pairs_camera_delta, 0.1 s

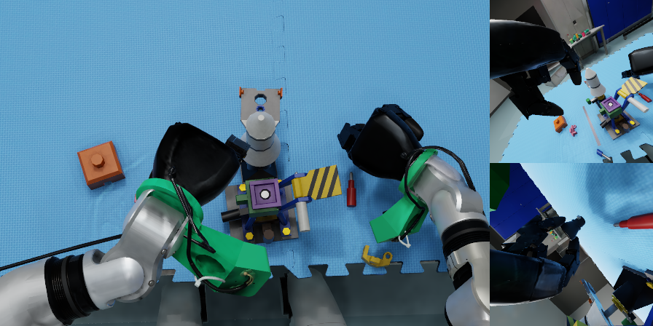R 200 -45 1024, 18 -37 91, -96 -25 9, 35, tips -3 61 135, -4 104 133, -43 38 56. L -45 29 813, -14 14 98, -69 69 -20, 56, tips 8 -53 136, 5 -115 137, -37 -38 67. Camera 1040, 0 -29 -96

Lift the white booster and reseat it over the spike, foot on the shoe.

R: position x=+2 y=-2 z=-2 rotation rx=+0.4 ry=-0.3 rz=+0.5 grip=-35 index index_x=+0 index_y=+0 index_z=+0 middle middle_x=+0 middle_y=+0 middle_z=+0 | L: position x=+24 y=-16 z=+2 rotation rx=+5.3 ry=-7.6 rz=-2.1 grip=+7 thumb thumb_x=+0 thumb_y=+0 thumb_z=+0 index index_x=+0 index_y=+1 index_z=+0
